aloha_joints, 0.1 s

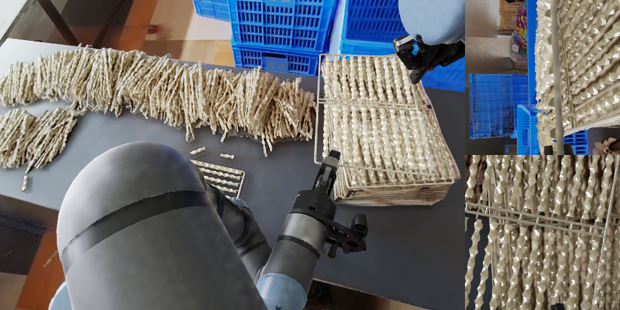R joints -62 -87 -93 -90 90 15, 478 -202 332, 0 -1 -100, 23 -97 1, 0. L joints -139 -122 -137 64 124 78, 366 -98 192, 95 -25 -21, -22 -1 -98, 10. Camera 72 -6 761, 42 19 -89, 21 -97 -11
[-2.434, -2.126, -2.383, 1.115, 2.164, 1.356, 0.12, -1.083, -1.520, -1.622, -1.573, 1.569, 0.254, 0.00]

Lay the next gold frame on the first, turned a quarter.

[-2.488, -1.851, -2.364, 0.734, 2.293, 1.255, 0.00, -1.083, -1.520, -1.622, -1.573, 1.569, 0.254, 0.00]
